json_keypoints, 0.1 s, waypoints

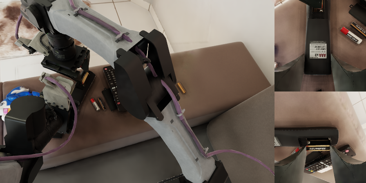R 399 2 49, 2 1 -100, 82 -57 1, 43. L 309 56 19, 70 -49 -51, -57 -82 0, 46. Camera 68 5 578, 39 -26 -88, -30 -94 15
{"right": {"points": [396.9, 0.8, 169.1, 373.3, 20.3, 48.9, 424.9, -15.7, 49.4]}, "left": {"points": [224.9, 115.3, 79.9, 290.5, 29.1, 18.8, 328.2, 82.8, 18.6]}}

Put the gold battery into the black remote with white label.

{"right": {"points": [398.1, -3.6, 164.1, 380.0, 10.6, 43.8, 420.1, -18.7, 44.5]}, "left": {"points": [224.1, 115.1, 78.4, 293.3, 36.2, 15.1, 321.7, 77.0, 14.7]}}
